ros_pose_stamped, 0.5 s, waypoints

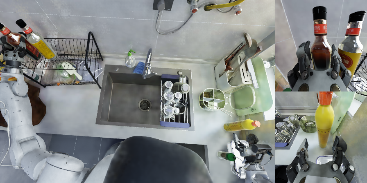R 365 -503 142, 95 24 -21, 24 -97 0, 84. L 456 741 374, 92 24 31, 25 -97 0, 63. Camera 185 38 931, 31 9 -95, 28 -96 0
right_pose: {position: {x: 0.3650, y: -0.5033, z: 0.1423}, orientation: {x: -0.773, y: -0.094, z: -0.623, w: 0.079}}
right_gripper: {position: 0.0842}
left_pose: {position: {x: 0.4565, y: 0.7410, z: 0.3744}, orientation: {x: -0.581, y: -0.075, z: -0.804, w: 0.100}}
left_gripper: {position: 0.0627}

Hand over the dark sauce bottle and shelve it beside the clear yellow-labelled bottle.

right_gripper: {position: 0.0839}
left_pose: {position: {x: 0.4574, y: 0.7377, z: 0.3698}, orientation: {x: -0.584, y: -0.073, z: -0.803, w: 0.099}}
left_gripper: {position: 0.0241}
